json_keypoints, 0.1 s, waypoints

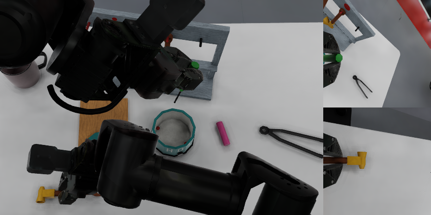R 300 209 30, -11 51 -85, 99 5 -10, 13. L 452 -74 345, 39 -56 -73, -83 -56 -1, 15. Camera 147 2 865, 41 -4 -91, -2 -100 3
{"right": {"points": [313.0, 146.8, 132.1, 283.7, 207.7, 31.6, 316.2, 209.3, 28.4]}, "left": {"points": [406.0, -7.1, 433.1, 438.1, -84.2, 345.1, 466.8, -64.6, 345.3]}}

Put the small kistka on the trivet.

{"right": {"points": [310.1, 146.5, 121.4, 272.2, 206.9, 21.6, 323.0, 209.2, 16.8]}, "left": {"points": [405.7, -6.7, 432.9, 444.3, -80.1, 345.6, 460.7, -68.8, 345.6]}}
